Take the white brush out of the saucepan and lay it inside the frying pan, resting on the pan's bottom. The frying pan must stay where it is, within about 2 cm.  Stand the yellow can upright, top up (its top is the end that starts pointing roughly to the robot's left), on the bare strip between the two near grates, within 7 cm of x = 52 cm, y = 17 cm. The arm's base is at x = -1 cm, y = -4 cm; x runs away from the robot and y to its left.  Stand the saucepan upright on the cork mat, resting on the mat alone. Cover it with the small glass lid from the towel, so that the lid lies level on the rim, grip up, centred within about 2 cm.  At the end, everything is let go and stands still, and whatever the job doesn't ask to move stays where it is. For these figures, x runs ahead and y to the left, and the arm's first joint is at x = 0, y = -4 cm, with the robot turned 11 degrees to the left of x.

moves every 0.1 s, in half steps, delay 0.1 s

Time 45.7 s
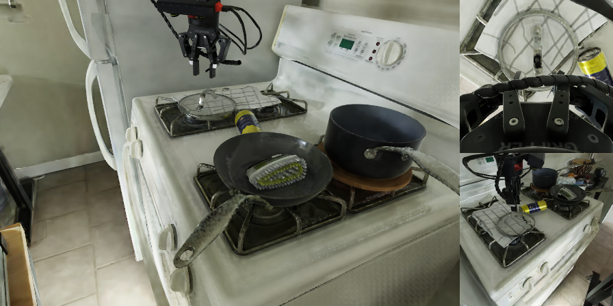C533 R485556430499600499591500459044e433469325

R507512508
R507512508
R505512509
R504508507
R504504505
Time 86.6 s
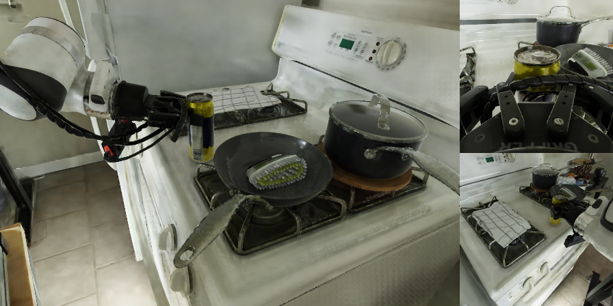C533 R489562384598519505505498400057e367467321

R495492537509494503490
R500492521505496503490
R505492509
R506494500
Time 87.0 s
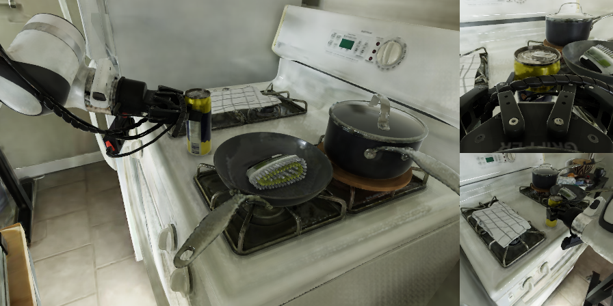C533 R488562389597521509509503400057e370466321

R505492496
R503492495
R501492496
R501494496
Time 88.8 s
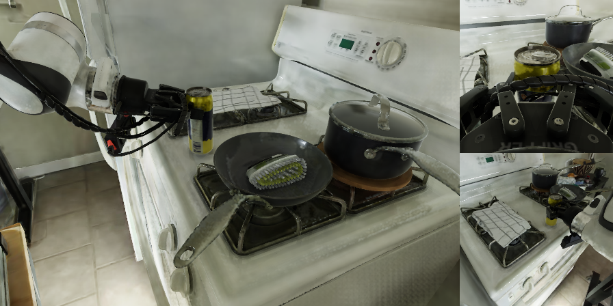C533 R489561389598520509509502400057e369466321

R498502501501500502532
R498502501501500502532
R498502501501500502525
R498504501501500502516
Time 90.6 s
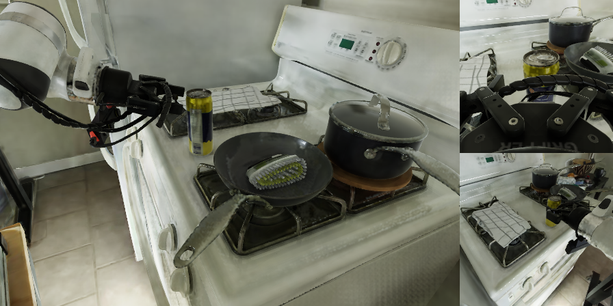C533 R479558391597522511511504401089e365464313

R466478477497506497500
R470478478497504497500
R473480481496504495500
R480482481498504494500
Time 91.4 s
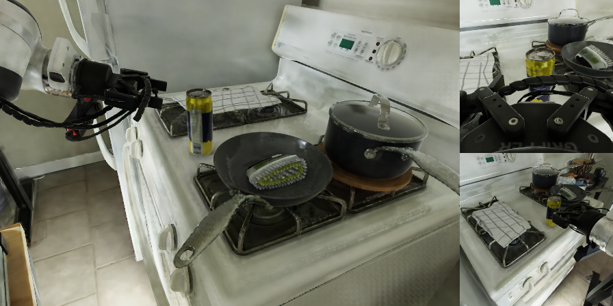C533 R471554389597522511510504401089e361464304

R490486482499504496500
R495490483499504496500
R501490483499504496500
R503492484497504497500
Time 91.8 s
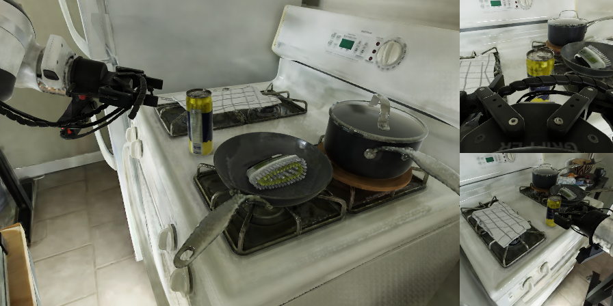C533 R469553389597522511510504401089e360465302

R503494484497504497500
R502494485497504497500
R500494487
R500494492
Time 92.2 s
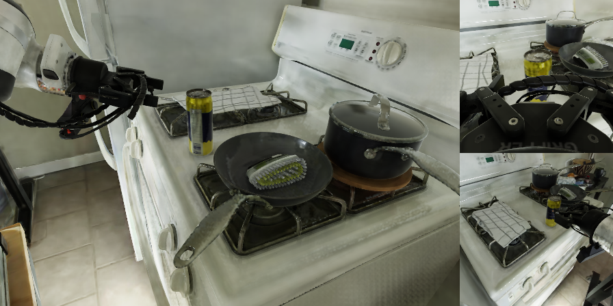C533 R469553388597522510509503400089e359465302

R499496496
hold
hold
hold
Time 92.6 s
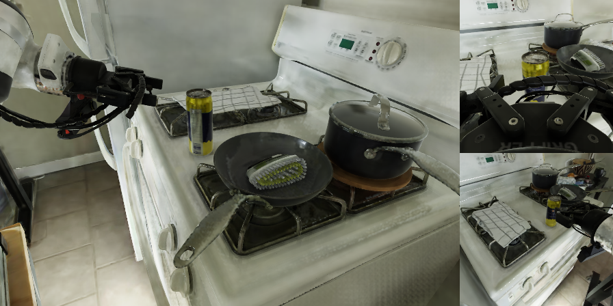C533 R469552387597521509509502400089e358465301

hold
hold
hold
hold
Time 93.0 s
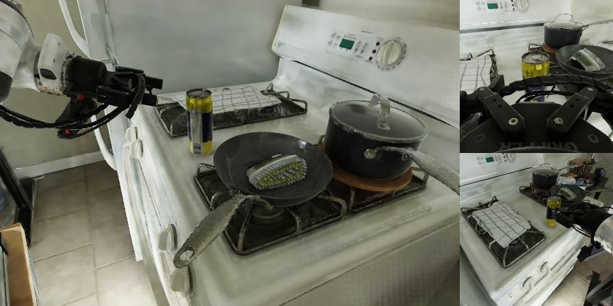C533 R469552387597521509509502400089e358465301

hold
hold
hold
hold
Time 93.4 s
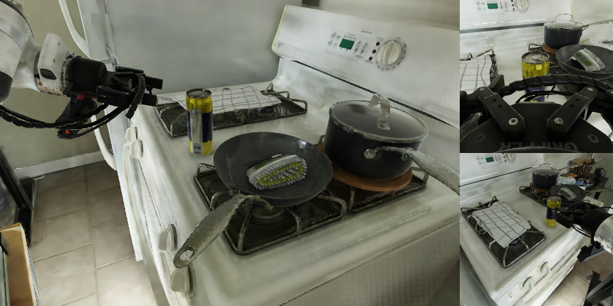C533 R469552387597521509509502400089e358465301

hold
hold
hold
hold
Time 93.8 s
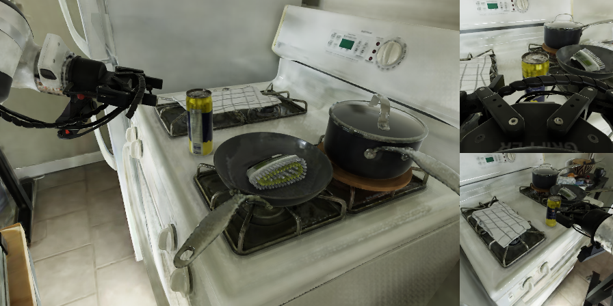C533 R469552387597521509509502400089e358465301

done
